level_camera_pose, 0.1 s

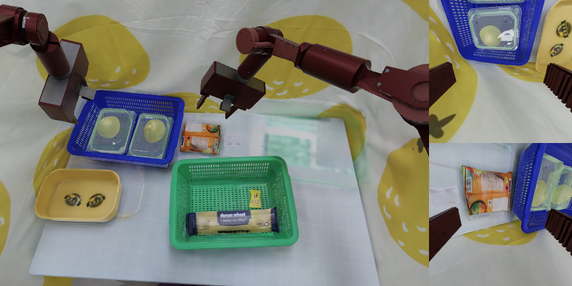R -2 707 550, -46 89 2, -89 -46 4, 91. L -359 592 480, -21 95 24, -12 21 -97, 92. Camera 890, 0 86 52, 100 0 0
R500677388454589502411454504091 L410648370479595524488521403092

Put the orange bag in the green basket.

R500683388454589501411454503092
